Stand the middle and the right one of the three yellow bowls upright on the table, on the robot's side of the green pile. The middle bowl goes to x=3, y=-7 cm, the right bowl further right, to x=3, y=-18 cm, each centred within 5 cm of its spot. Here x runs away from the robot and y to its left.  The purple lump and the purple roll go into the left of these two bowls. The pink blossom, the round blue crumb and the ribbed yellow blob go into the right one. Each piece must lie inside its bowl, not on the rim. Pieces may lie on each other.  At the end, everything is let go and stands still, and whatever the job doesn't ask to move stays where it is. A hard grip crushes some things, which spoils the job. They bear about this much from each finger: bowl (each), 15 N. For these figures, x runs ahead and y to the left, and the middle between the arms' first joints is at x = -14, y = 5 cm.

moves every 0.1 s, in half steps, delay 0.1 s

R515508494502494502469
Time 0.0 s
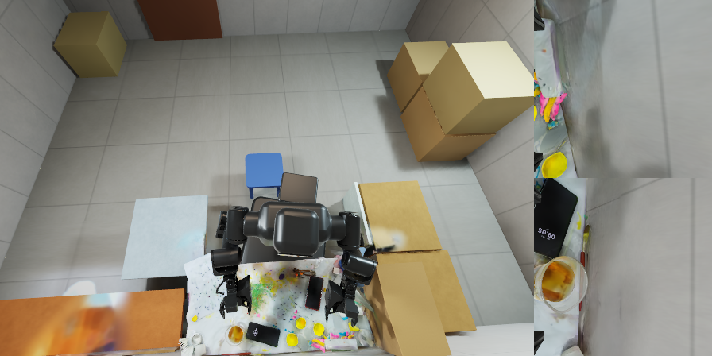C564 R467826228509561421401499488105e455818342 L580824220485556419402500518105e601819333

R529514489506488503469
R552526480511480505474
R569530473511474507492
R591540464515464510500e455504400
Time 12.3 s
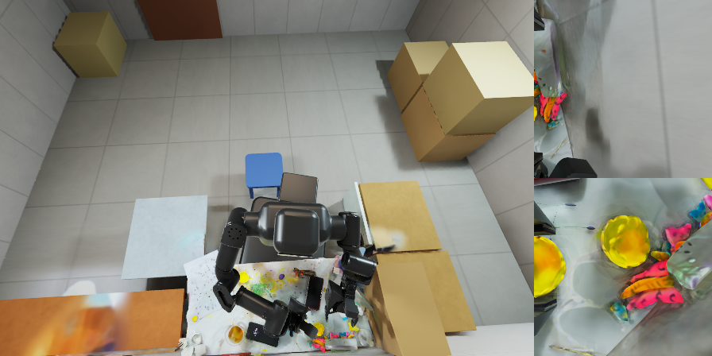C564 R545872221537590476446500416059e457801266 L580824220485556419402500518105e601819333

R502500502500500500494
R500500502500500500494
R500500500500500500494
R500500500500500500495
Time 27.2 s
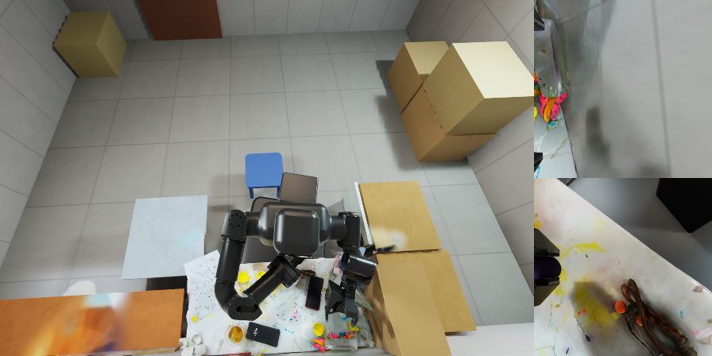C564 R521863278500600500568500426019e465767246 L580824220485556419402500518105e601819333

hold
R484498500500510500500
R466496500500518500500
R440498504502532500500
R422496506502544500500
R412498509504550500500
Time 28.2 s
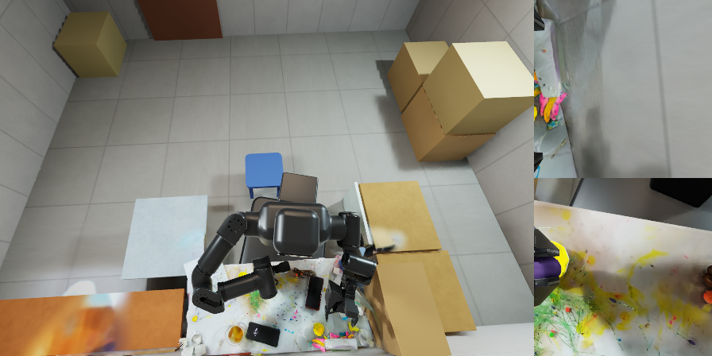C564 R496862277501600499526499403019e435777258 L580824220485556419402500518105e601819333

R482536504
R490522505500500502514e506480485
R494508503500500502512e514472478
R497500494498500502509
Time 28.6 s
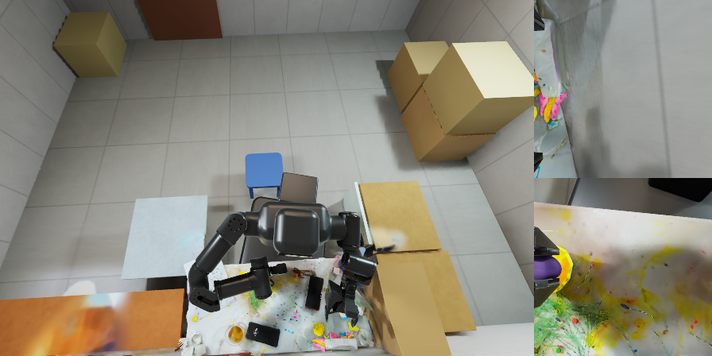C564 R494867278501600500521500402025e432776260 L580824220485556419402500518105e601819333

R497500494
hold
hold
hold
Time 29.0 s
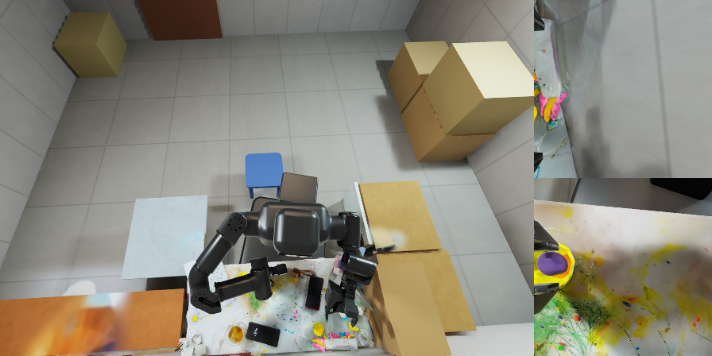C564 R493867278500600500521500402030e433774258 L580824220485556419402500518105e601819333

hold
R502482496
R505464493500502500500
R530468461498518498500
R549480432498534498500e529472473
R568490402498550498485e547470465
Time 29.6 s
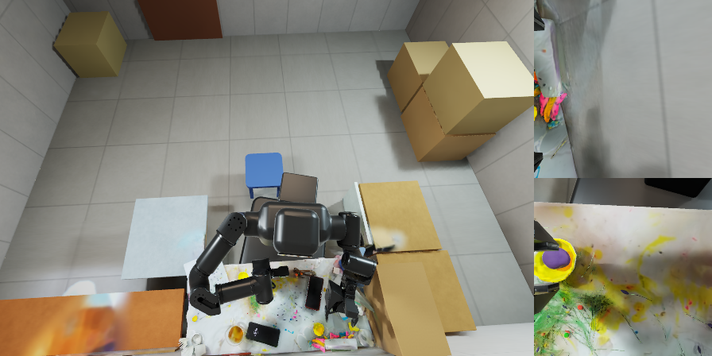C564 R497862274500600501513501401030e435772256 L580824220485556419402500518105e601819333

R572492384496556500485
R579494377494558501489
R582494381496558498500
R579498387496558498500
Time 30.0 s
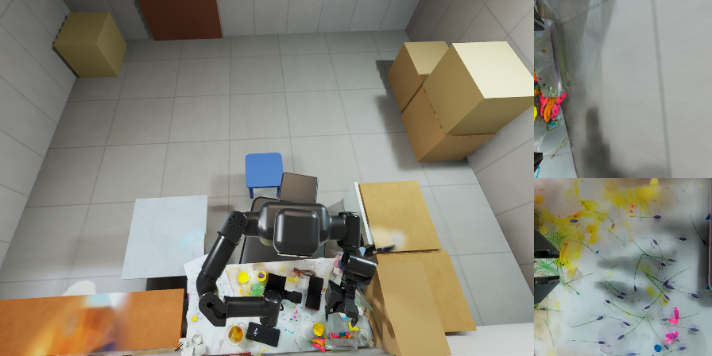C564 R511861254500600500475500403016e446769250 L580824220485556419402500518105e601819333

R575504389496558500500
R566510404498548500500
R557514413498540500500
R540514439498530500500e548522501
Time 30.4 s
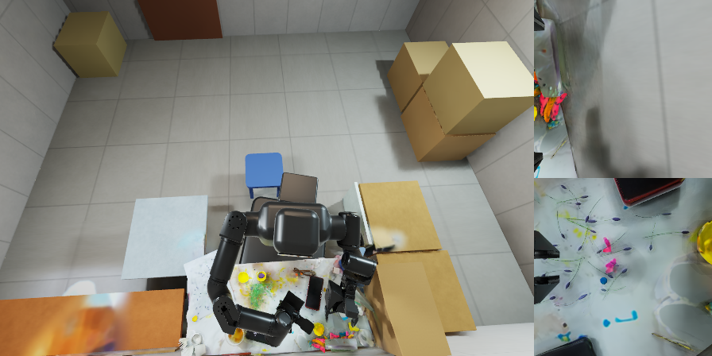C564 R526861234500600498442499419016e458769247 L580824220485556419402500518105e601819333

R528512459498522500500e535524504
R515508486502510500500
R508504497
hold
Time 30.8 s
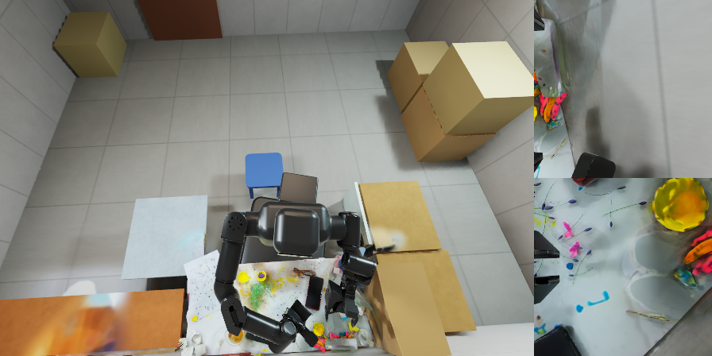C564 R530863227500600497433498426016e465772247 L580824220485556419402500518105e601819333

hold
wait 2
R502516498
R504532496
R504544496
